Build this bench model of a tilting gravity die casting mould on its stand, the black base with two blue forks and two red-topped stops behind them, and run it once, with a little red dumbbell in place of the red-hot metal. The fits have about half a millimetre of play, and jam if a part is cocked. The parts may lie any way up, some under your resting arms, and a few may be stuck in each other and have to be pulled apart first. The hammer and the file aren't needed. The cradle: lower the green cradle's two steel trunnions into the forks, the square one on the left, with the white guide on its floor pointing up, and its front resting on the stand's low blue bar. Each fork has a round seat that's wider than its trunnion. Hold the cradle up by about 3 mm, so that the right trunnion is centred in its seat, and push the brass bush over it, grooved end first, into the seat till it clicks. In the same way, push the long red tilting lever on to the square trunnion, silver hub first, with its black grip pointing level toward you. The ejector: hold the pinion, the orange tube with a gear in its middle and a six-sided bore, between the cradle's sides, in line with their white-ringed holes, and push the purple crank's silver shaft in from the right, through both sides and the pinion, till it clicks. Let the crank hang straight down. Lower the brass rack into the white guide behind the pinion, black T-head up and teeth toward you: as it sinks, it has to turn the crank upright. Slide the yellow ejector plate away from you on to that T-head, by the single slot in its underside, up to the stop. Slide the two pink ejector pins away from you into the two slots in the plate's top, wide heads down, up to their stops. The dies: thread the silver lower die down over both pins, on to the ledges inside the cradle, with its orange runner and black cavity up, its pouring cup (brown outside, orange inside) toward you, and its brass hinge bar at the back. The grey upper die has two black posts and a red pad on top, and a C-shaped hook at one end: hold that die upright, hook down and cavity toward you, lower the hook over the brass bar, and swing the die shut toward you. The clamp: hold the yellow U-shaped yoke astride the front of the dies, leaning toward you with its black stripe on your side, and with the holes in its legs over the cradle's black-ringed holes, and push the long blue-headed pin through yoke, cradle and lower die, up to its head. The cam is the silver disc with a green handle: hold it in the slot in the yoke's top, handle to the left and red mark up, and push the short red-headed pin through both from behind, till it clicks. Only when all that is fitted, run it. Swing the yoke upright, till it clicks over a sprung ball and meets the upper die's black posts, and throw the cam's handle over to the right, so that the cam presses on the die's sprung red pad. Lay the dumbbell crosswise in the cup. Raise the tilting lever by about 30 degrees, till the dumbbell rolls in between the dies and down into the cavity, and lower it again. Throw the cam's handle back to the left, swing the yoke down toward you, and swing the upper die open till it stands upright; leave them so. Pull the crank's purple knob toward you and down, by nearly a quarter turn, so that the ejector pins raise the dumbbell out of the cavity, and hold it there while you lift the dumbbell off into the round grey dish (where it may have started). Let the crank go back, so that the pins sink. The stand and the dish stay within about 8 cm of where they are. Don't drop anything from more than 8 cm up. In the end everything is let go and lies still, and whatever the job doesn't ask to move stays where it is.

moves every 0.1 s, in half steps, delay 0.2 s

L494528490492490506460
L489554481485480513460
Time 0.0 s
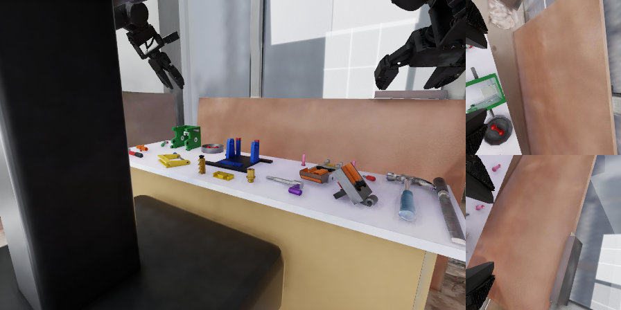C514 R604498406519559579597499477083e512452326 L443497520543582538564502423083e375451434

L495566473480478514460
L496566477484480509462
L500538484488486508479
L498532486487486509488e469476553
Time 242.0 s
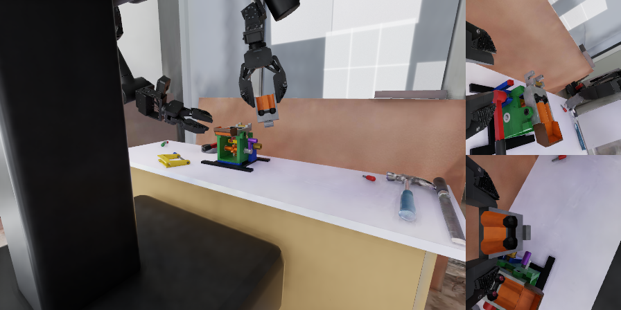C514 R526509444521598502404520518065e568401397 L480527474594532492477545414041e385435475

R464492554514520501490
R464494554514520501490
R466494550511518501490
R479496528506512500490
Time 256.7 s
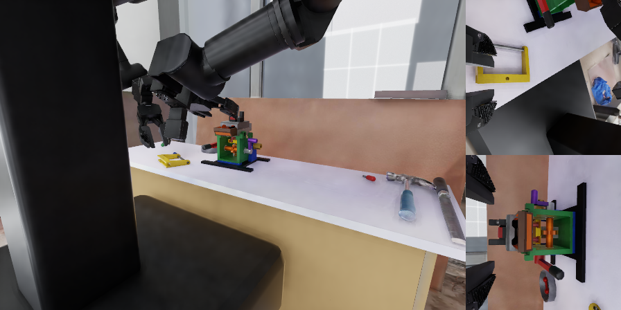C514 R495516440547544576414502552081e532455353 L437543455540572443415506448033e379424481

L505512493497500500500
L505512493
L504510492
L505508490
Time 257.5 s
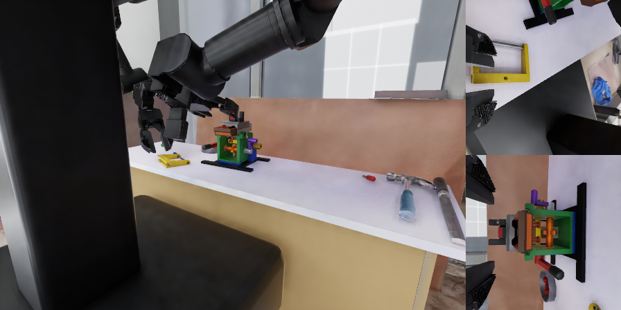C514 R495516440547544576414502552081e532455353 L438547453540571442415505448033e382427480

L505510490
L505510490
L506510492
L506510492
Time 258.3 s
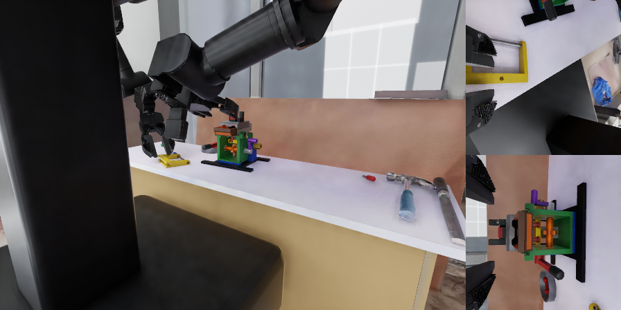C514 R495516440547544576414502552081e532455353 L440550450540571442415505448033e384430479

L506510492
L506508492
L506508492
L506508492
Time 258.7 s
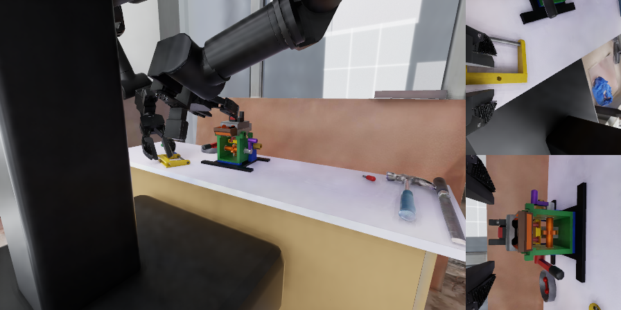C514 R495516440547544576414502552081e532455353 L440552448540571442415505448033e385431478

L503506495
L502504499
hold
L503500497
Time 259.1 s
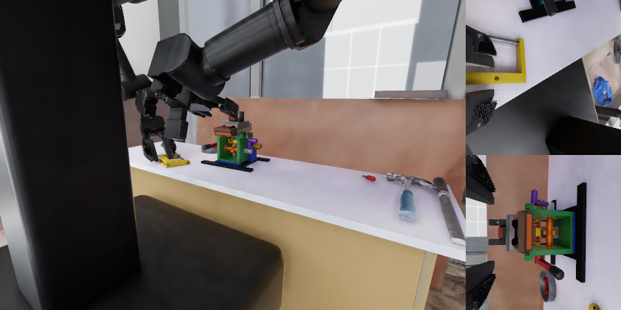C514 R495516440547544576414502552081e532455353 L441553448540571442415505448033e386432478

L503500497
L503500497
L503500497
L503500497
L503500497
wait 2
L502500499499498498467
L502500499499500498467
L500500500498500501477
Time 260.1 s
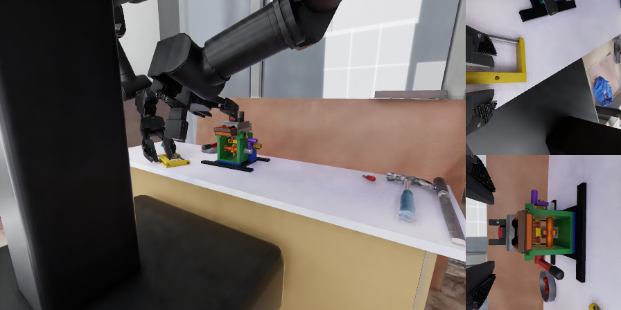C514 R495516440547544576414502552081e532455353 L441553447540571442415505447028e386433478

L501500502500500500484
L500500500500500500484
L500500500500500500484
L500456500
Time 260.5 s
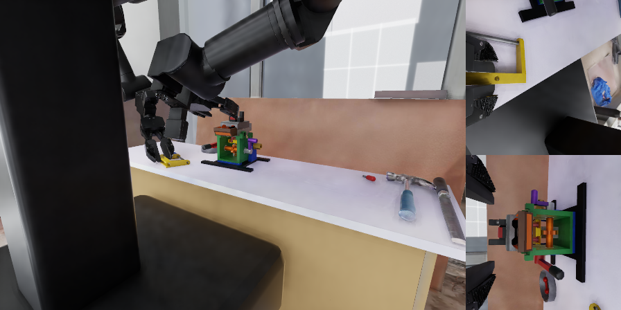C514 R495516440547544576414502552081e532455353 L441553447540571442415505447017e386432478

L500410500
L501432507
L502476506
hold
hold
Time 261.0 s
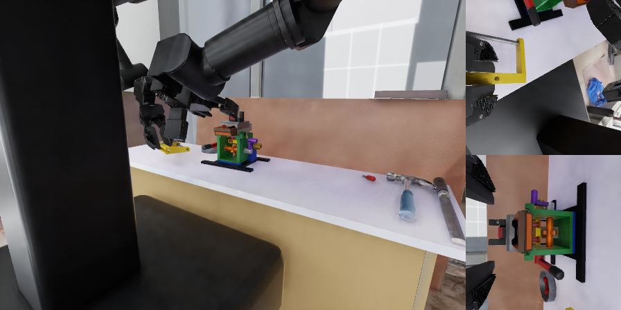C514 R495516440547544576414502552081e532455353 L442542447541570442415505447017e378424481

hold
hold
hold
hold
hold
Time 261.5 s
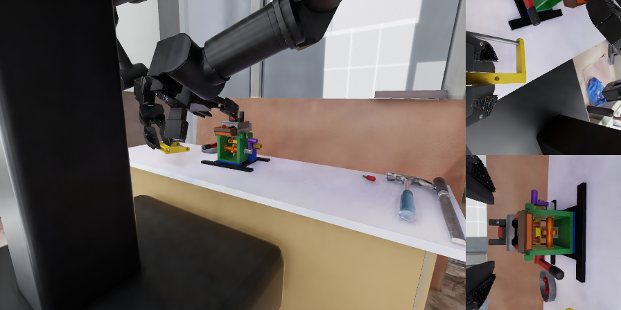C514 R495516440547544576414502552081e532455352 L441542447540570442415505447017e378423481

R502492499493494514460
R503484497486488527460
R507472502486488533460
R504470505486488533472
R505470506489488533487
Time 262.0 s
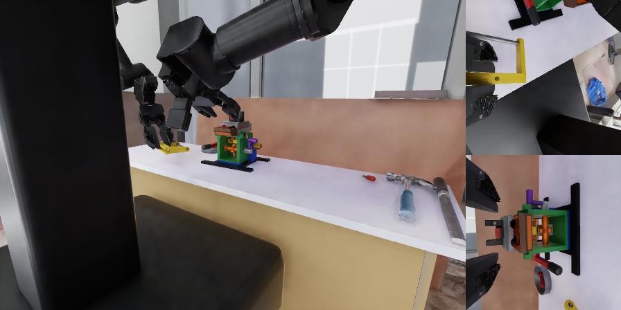C514 R495516439536556575412494547053e540451350 L441541447540570442415505447017e378423481

R508468506489492533495
R508470504489494533500
R506468508490494535500
R508474506492498531500 L513474500497496505490
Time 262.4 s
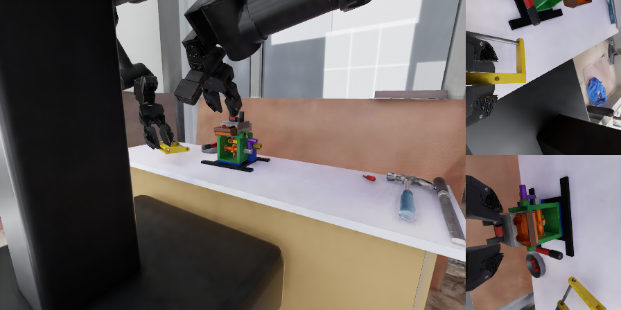C514 R495512438515571569413476543034e552442347 L441541447540570442415505447017e378423481

R511474509497500524500 L527448501492490509490
R508480504497500524500 L541432502490488506490
R510480505495502522500 L541432505491488508490
R510480505495504522500 L544434505489488509490
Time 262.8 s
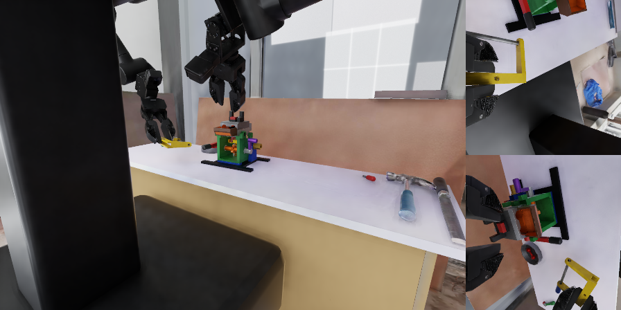C514 R496508438497576565419460543034e560433344 L444535447539570440417498444017e376419482

R507480505497504524500 L544434505489488509490
R508482504495506522500 L546436505489486509490
R510482505497506521500 L548436507488484510490
R508480504498506523500 L549438505488486510490
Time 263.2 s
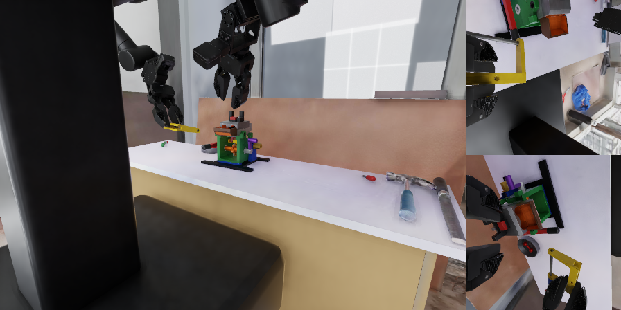C514 R497505438484577561429448548034e564427342 L451522447539568438423487437017e373413483

R510482502497508524500 L552440506488486510490
R508482504498510523500 L554442504486484512490e504496505
R508482504498510520500 L551446504488486513490e507498505
R507482502498512523500 L554446502486484512490
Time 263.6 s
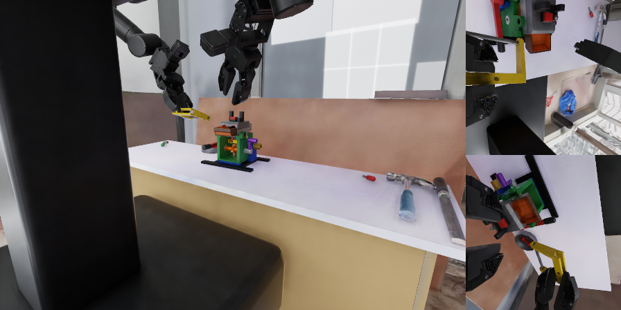C514 R497502438474575560443438553034e567422339 L460510447539566436433473431017e373410485

R508482504498514525500 L558446500485484513490
R510486502498512520500 L549458503488486510490
R508484501498516520500 L555460503488486510490
R507482499497520524500 L559460502485482516490
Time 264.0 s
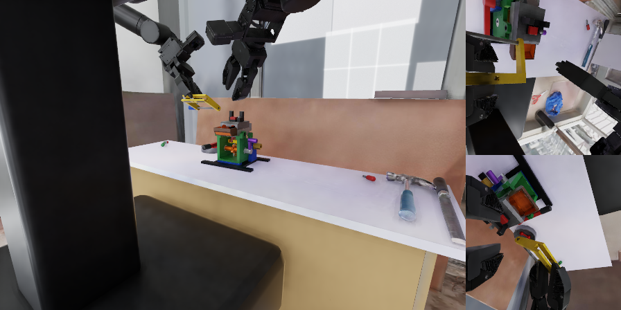C514 R498498438466571561459430559034e568418336 L470500448540563434445459427017e376409487

R507488499499514517500 L551468504489486509490
R508486501499516517500 L552476506488486510490
R507482499498522523500 L556480505483482517490
R504486499500514516500 L548480504489488509490
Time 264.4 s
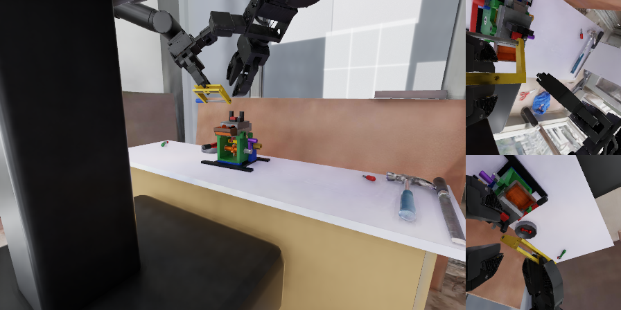C514 R499495438463567565477426564034e568415333 L480494448541561432458447427017e383410490

R503490497499512511500 L539492506491488508490
R504490499500516513500 L539500503489488512490
R503490500500516513500 L540498500489490509490
R504492499498512510500 L533496501492490506490e524520498
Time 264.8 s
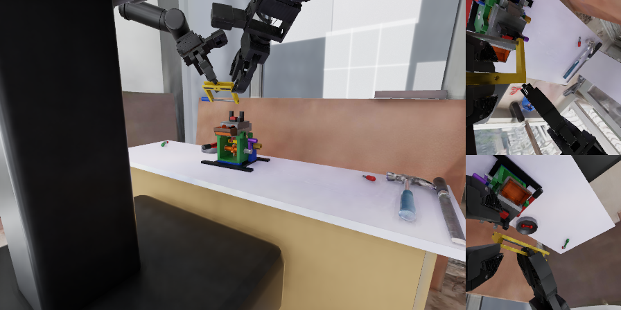C514 R500492438463563569494425565034e568413331 L488491448543558431471436428017e390412492

R503494500500506506500 L521498503495494504490e510516497
R506490500499512508500 L512498498
R507488499499520514500 L504498499
R504486499500520513500
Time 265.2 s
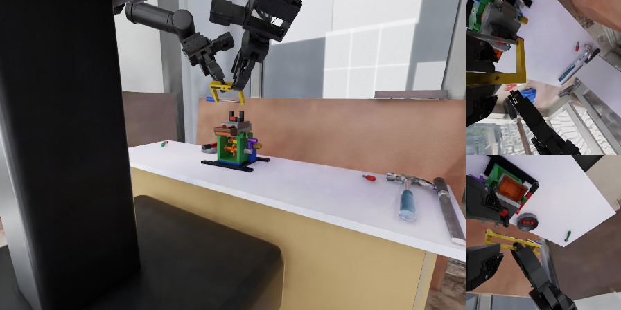C514 R501491438465560572505425566034e568413330 L493491448544557430477432430017e395415492

R502494499500510506500
R502494499500510506500
R504492499501516510500
R502488499499516511500
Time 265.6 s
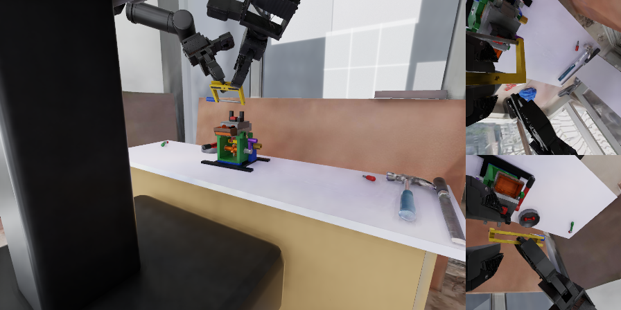C514 R501489438469558575518426565034e567413329 L493491448544557430477432430017e395415492

R502490499499516511500
R501492502500508506500
hold
hold
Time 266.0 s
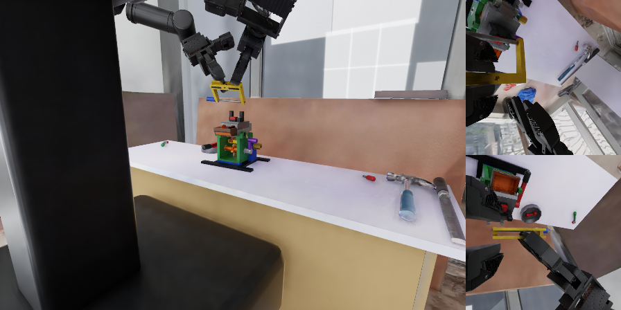C514 R502487438473556578530428562034e567413328 L494491448544557430477432430017e395415492

hold
hold
R500502506
R498506510
R499508511
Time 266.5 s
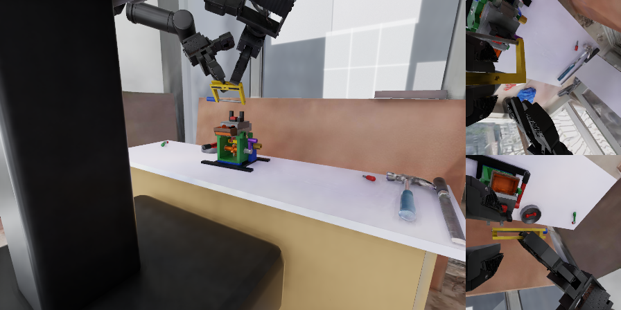C514 R502487438473557578530428563034e567413328 L494491448544557430477432430017e395415492

R499508511
R499508511
R499508511
R499510511
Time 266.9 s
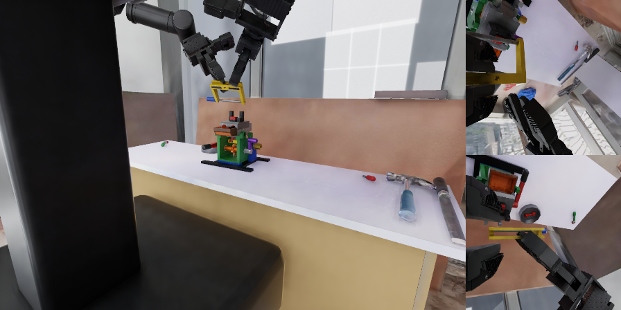C514 R501488440473557578530428563034e566416329 L494491448544557430477432430017e395415492

R499508511500500500500
R499508511
R499508511
R498508513
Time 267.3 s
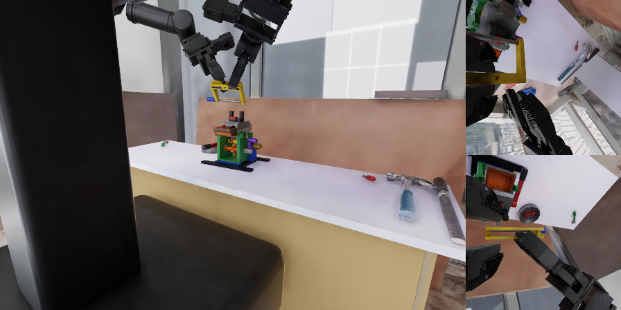C514 R500490442473557578531428563034e565419331 L494491448544557430477432430017e395415492

R500510513498500501500
R499508511
R499508511
R496508511
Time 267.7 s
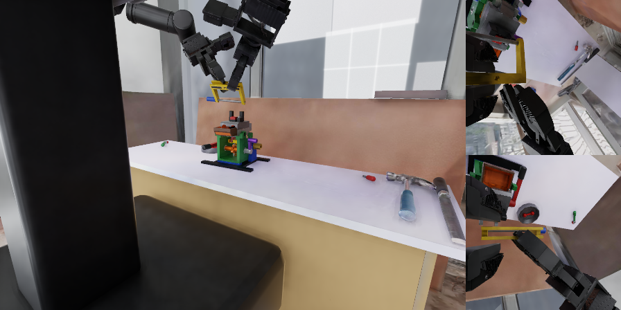C514 R500491444472557577531429563034e565421333 L494491448544557430477432430017e395415492

R498508513
R499506511
R502504506
hold
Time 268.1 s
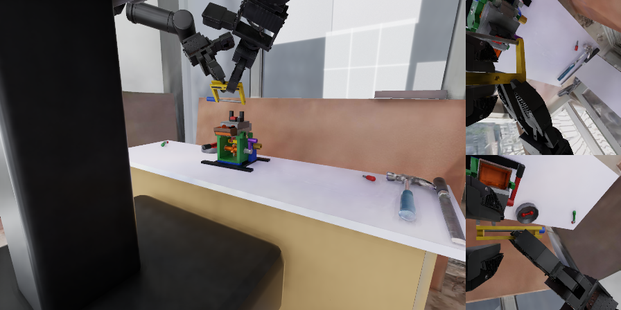C514 R499492446472557577531429563034e564423334 L494491448544557430477432430017e395415492

hold
hold
R500500500500500500466
R500500500500500500466
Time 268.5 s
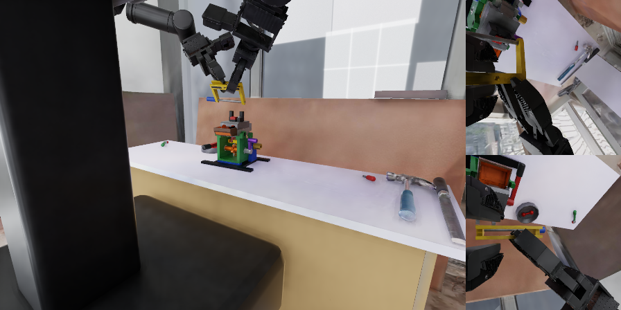C514 R499493447472557577531429563034e564424335 L494491448544557430477432430017e395415492

R500500500500500500476
R500500500500500500480
R500500500500500500480
R500500500500500500480
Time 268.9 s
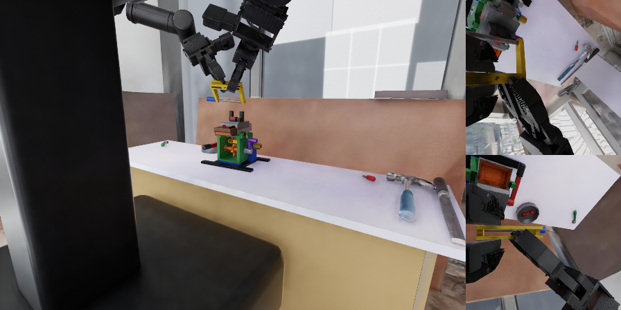C514 R499493447472557577531429563021e564424335 L494491448544557430477432430017e395415492

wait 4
L500500500500500500514
L500500500500500500512
L500500500500500500510
hold
hold
hold
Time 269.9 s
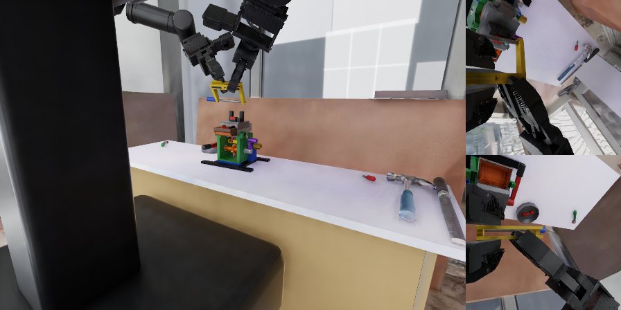C514 R499493447472557577531429563021e564424335 L494491448544557430477432430027e394414492

hold
L481476530
L461452562502500499500
L459470572517496489500
L464494554527496479500
L467514526527498479500
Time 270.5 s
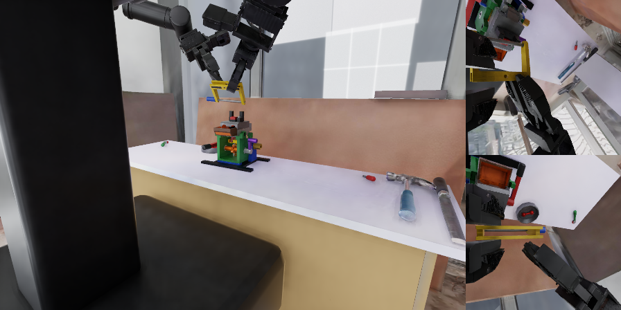C514 R499493447472557577531429563021e564424335 L489486455545557431476433429028e390411492

L473524515529498478500
L474528506527498479500
L472530508527498479500
L474530506526498478500
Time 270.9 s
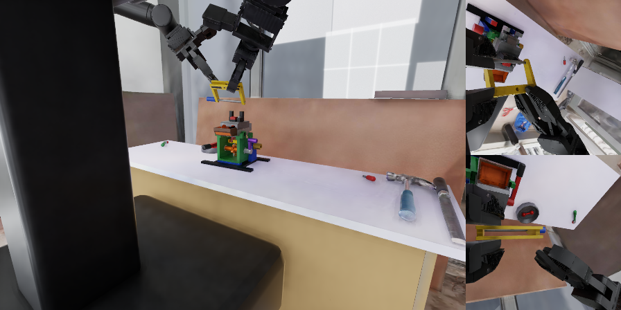C514 R499493447472557577531429563021e564424335 L484488462556562445468455417028e376407488

L473530505526498478500
L473528505524498482500
L477524504520498486500
L481520503515498487500
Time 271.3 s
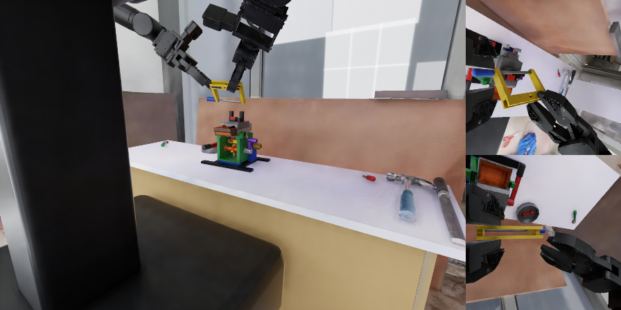C514 R499493447472557577531429563021e564424335 L480493465568561459463479409028e367406482

L487514500508500494500
L487514500507500496500
L491508505509498492500
L487512503509498492500
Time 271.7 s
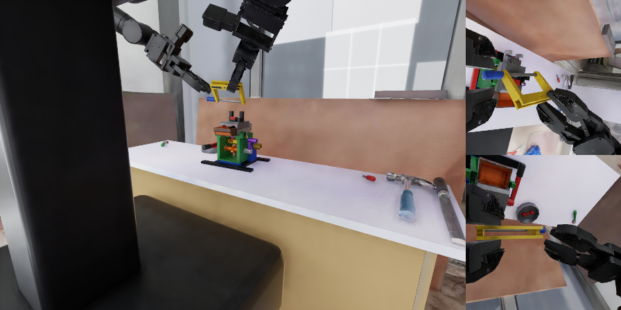C514 R499493447472557577531429563021e564424335 L478496465573559465463491408028e364406480

L487514503509498495500
L487514503509500495500
L488512505509500495500
L490510503
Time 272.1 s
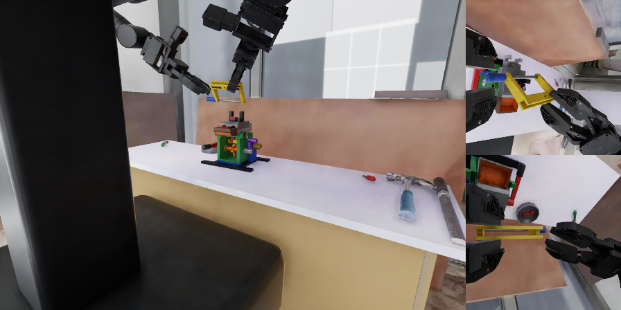C514 R499493447472557577531429563021e564424335 L477497466576557469463500407028e363406478

L494504500
L496502501
L496502501
L496502501
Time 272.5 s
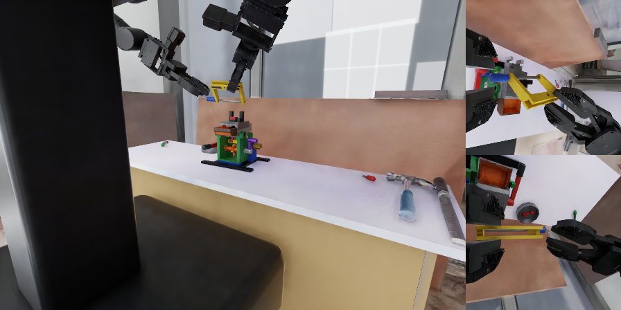C514 R499493447472557577531429563021e564424335 L476498467577557471463503407028e362406478

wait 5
L504502499
L507506496
L509508495
L509508495
L510508497
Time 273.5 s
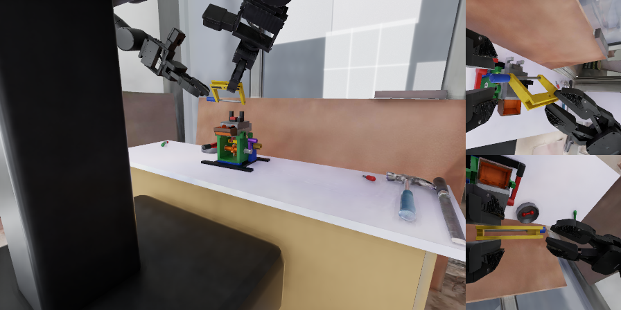C514 R499493447472557577531429563021e564424335 L476499466577557471463503407028e362407478

L510508497500500497500
L509508495
L509508495
L512506495
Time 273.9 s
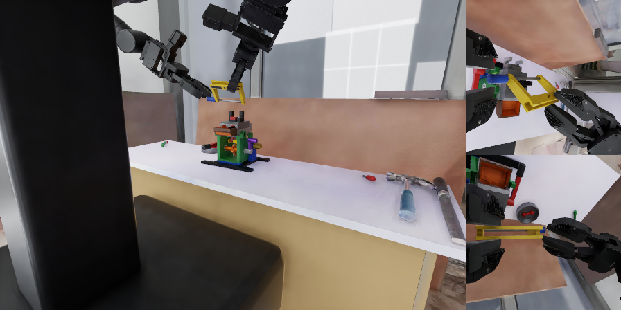C514 R499493447472557577531429563021e564424335 L478500466578556472464504407028e364408479

L510508497
L509508495
L509508495
L510508494
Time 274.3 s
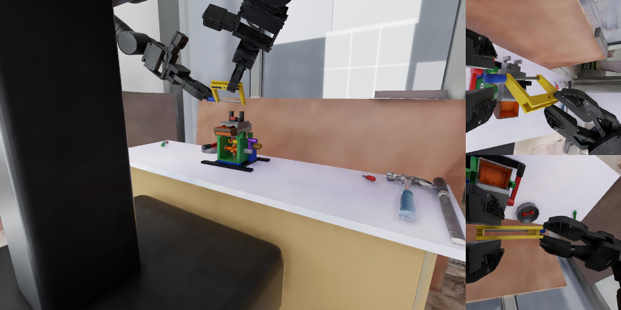C514 R499493447472557577531429563021e564424335 L480502465578556472464504407028e365410479

L512508495
L510508497
L510508497
L509508495
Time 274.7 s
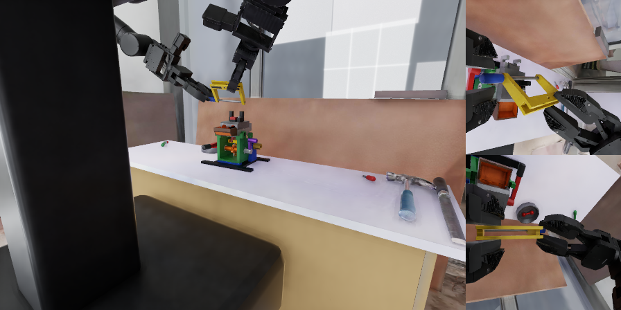C514 R499493447472557577531429563021e564424335 L482503464578556472463504407028e367411480

L505504496
hold
hold
hold
